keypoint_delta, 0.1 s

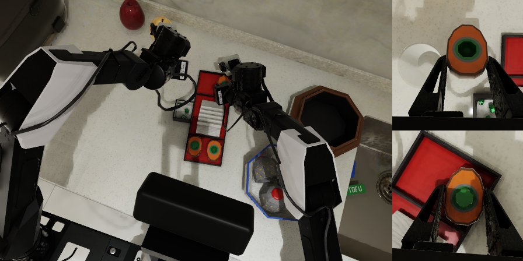R 92 753 357, -23 73 65, 96 5 28, 40. L -66 670 378, 10 80 59, 99 0 -16, 40. Camera 781, 1 96 28, 100 -1 0

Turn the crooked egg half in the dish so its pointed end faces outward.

R486496497522499514517498498 L498500501495500501504500500
